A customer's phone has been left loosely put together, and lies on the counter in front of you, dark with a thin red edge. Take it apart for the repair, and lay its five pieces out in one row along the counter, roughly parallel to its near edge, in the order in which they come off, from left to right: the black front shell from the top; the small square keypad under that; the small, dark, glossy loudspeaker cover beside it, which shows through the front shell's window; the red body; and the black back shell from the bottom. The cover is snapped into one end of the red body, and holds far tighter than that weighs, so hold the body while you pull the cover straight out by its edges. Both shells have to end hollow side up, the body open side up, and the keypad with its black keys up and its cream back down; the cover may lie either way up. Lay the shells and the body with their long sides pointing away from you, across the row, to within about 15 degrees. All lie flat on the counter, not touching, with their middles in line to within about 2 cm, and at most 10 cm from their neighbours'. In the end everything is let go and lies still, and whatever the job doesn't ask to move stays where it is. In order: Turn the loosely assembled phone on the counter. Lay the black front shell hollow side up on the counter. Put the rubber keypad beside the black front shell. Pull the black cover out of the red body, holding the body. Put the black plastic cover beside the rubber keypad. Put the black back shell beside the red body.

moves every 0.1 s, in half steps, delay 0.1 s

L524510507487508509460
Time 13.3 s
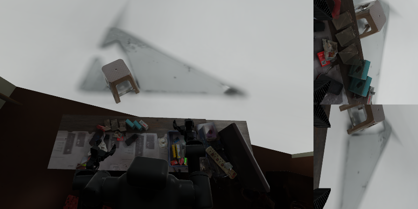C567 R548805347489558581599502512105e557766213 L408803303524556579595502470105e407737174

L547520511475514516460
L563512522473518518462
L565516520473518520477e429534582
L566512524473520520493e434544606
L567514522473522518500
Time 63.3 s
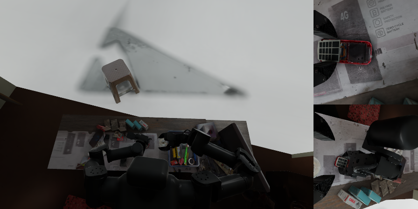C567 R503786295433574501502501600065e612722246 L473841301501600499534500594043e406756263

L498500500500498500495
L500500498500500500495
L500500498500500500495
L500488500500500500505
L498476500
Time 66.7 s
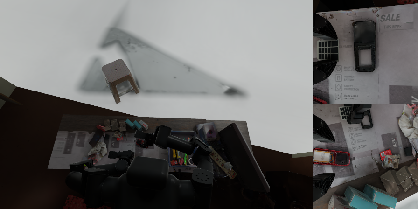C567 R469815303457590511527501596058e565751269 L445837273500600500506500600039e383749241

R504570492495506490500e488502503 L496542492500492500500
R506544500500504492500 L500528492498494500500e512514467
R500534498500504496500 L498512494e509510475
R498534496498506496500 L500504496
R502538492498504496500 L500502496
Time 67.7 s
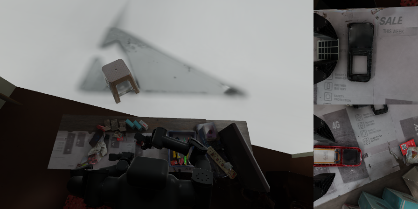C567 R471834303467594512535500594058e560753269 L444843271500600500501500600039e385752235

R500516496
R498516494498502498500e499492510
R498510494e499492510
R500504504
R498500504
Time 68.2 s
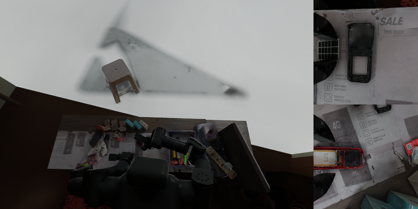C567 R471837302469594511536501593058e559752270 L444843271500600500501500600039e386752233

R496500500
hold
hold
hold
hold
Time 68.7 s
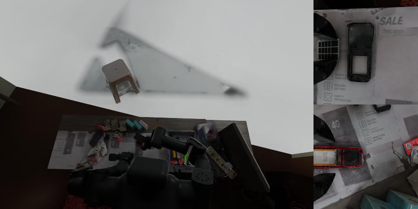C567 R471837302468594511536501593058e559752270 L444843271500600500501500600039e386753233

R500506498 L500500500500500500514
R500514496502500502500 L500500500500500500514
R500516496 L500480500500500500511
R504516492 L500460500
R504510496 L508464534499508490491
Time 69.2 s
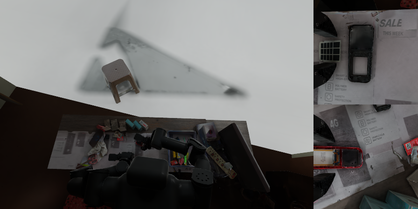C567 R470839302467594513536500593058e559752270 L444841270500600499501501600051e385752233

R502508496 L514478563499514482490e480482507
R502508496 L507482586501514482492e481482511
R502506496e501492510 L501490550499506490500
R502504496e501492510 L501490550499508488500
R506502506 L510488562497514482500
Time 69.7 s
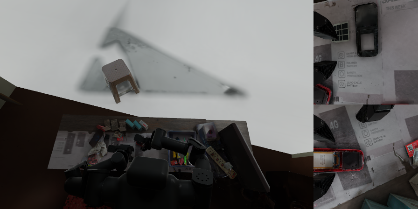C567 R470840301467594512536501593058e559752270 L448836282513599495512503599043e382749236

R504502504 L503484586501514482500
L500488560501506490500
L503490556501508490500
L515490557497514484500
L512488573499512484500
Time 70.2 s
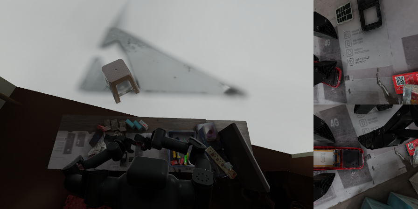C567 R470841302468594512536500593058e559752270 L451834295526596491524503597043e381747242

L507490556499508488500
R502500500500502500476 L518500529499506490500
R502500500500502500477 L527508514499506490500
R500500498500500500482e501492510 L530510506499508490500
R498500500500500500491e501490512 L522508507500506492500
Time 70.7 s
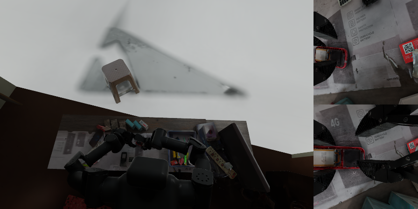C567 R471841301468594512537500593045e560752270 L456834304536592487532501595043e384748248

R502500506502500498491 L518506507500504494500
R500500502500500500491 L514504505500504496500
L514504503500504496500
L514504505500502496500
L514504505500502494500
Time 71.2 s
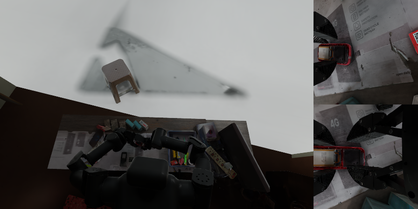C567 R471841301468594512536500593045e560751272 L460836304539591485536500593043e386749250

L512502505
L504500504e510508497
L504498504e508506498
hold
hold
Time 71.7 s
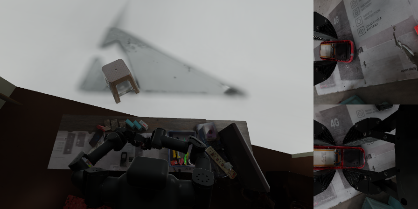C567 R471841301468594512536500593045e560751272 L462836305541590484536500593043e388751250

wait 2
L500504502
L502510502
L502514502
L502514504500502500500
L500510504
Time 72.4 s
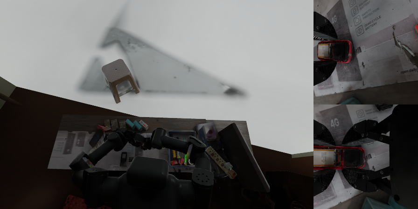C567 R471841301468594512536500593045e560751272 L462838305541590484536500593043e389751250

L500504504
L498504502
L500504502
L500504502
L500504502
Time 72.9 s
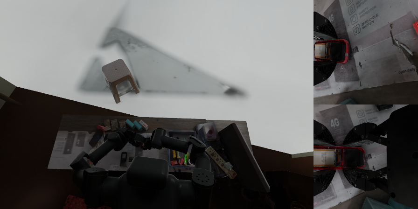C567 R471841301468594512536500593045e560751272 L462840305541590483537500593043e389752251

L500500500
hold
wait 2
L500502500
hold
L500502500500500500485
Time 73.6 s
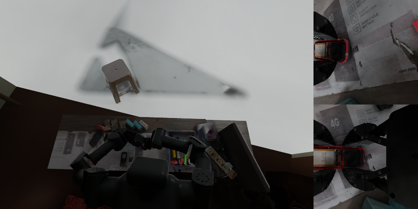C567 R471841301468594512536500593045e560751272 L462840305541590484537500593042e389752251

L500502500500500500485
L500502500500500500488
L498504498498500500493
L498504498498500500494
L498502498500500500494
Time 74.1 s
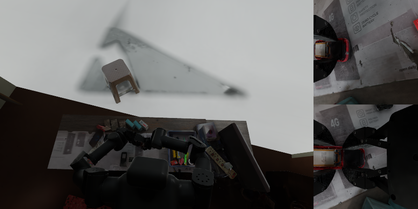C567 R471841301468594512536500593045e560751272 L463839306542589484537499593034e389752251

L498502498500500500504
L498500498
L498498498
L498494498
L498492498
L500486498
L500478500
L500484500
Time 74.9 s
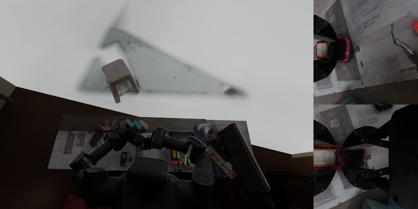C567 R470841301467594512536501593045e560751272 L462838305541590484537500593034e389751250

L500494500
hold
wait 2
L492488474500492500500
L487480445500484500500
L488484439498486500500
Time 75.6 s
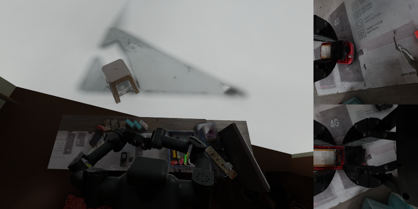C567 R471841301468594512536501593045e560751272 L461835303542590486533499594034e386750247

L504492436498488500500
L514496433500484500500e492504436
L518498427500486500500e496506434
R500490500 L522500427498484498500
R500484500 L520500431500484498500
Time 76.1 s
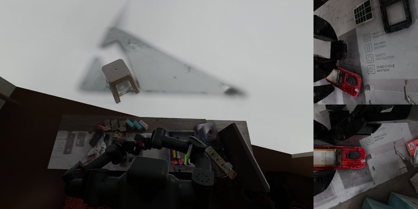C567 R471841301468594512536500593045e560750272 L462833287543590492520500598034e381749233

R496478500 L520500433498488498500
R496484498 L511500455498492500500
R496486500 L508512471500494500500
R498486498 L507520478500492500500
R498486500 L507522478498492500500
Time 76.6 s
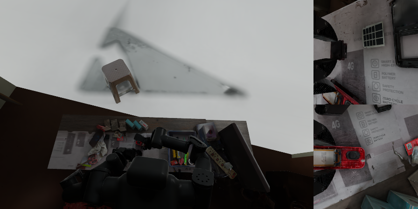C567 R471838301468594512536500593045e560750272 L465835275544590496510500599034e381748224

R498488500e503488512 L505520484
R498490500e503488514 L503516488500496500500
R498492502 L503514490
R498494498 L503512490500496498500
R498494496 L503512490500496500500e509506481
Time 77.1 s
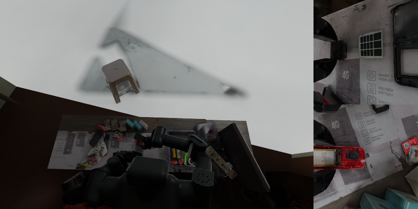C567 R471836302468594513537500593045e561749274 L466839272544590497506500600034e383749221

R498492496 L503512490500496500500e511506481
R498494498 L506508494
R498496498 L500504498
R498496498
R498496498e500492508
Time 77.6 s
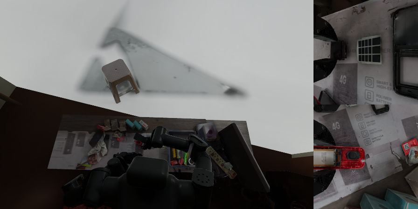C567 R471835301468594513536500593045e561748274 L466841270544590498504500600034e384750218

R498498498e500492508
hold
hold
hold
hold
